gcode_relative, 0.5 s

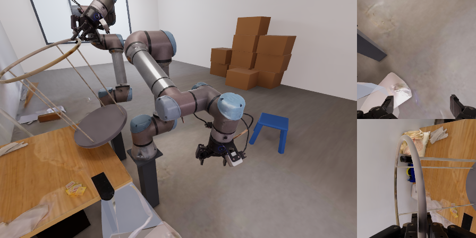R 159 60 1107, 73 22 -65, -64 -13 -76, 15. L -110 731 666, -9 -18 -98, -76 65 -5, 87. Camera 305 1029 1155, -54 -68 -49, -79 62 0

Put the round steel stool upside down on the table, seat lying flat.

T1 G91 G1 X134.0 Y21.8 Z-4.7 A0.1 B-1.0 C-1.9 S0.3
T2 G91 G1 X0.0 Y0.0 Z0.0 A0.0 B0.0 C0.0 S86.7
